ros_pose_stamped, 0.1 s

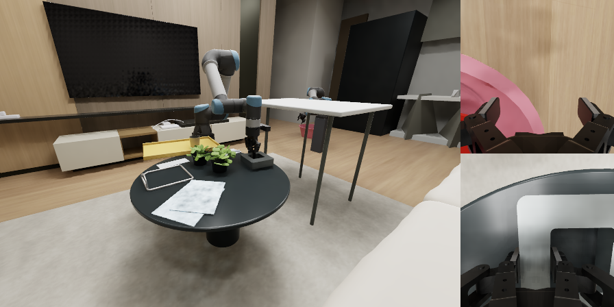R 638 -861 486, 0 0 -100, 99 -17 0, 30. L -689 1307 242, -50 -2 -87, -87 -1 50, 85. Camera 1373 -1480 838, -79 51 -34, 55 84 0
right_pose: {position: {x: 0.6381, y: -0.8614, z: 0.4862}, orientation: {x: 0.765, y: 0.644, z: -0.002, w: 0.000}}
right_gripper: {position: 0.0297}
left_pose: {position: {x: -0.6893, y: 1.3071, z: 0.2420}, orientation: {x: 0.690, y: -0.676, z: -0.176, w: 0.189}}
left_gripper: {position: 0.0847}

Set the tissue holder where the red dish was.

right_pose: {position: {x: 0.6363, y: -0.8603, z: 0.4817}, orientation: {x: 0.764, y: 0.645, z: -0.004, w: -0.002}}
right_gripper: {position: 0.0001}
left_pose: {position: {x: -0.6894, y: 1.3072, z: 0.2421}, orientation: {x: 0.690, y: -0.676, z: -0.176, w: 0.190}}
left_gripper: {position: 0.0849}
